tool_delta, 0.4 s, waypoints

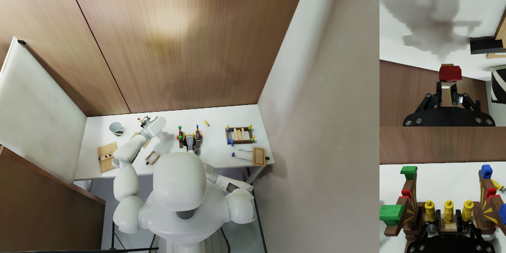R -34 1238 668, -6 27 96, 100 1 6, 24. L -366 1230 790, -53 70 47, -66 1 -75, 14. Camera 1298, -2 85 52, 100 3 0

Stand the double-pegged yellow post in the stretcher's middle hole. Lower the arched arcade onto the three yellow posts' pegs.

R498502472500500500501 L500500500500500500486
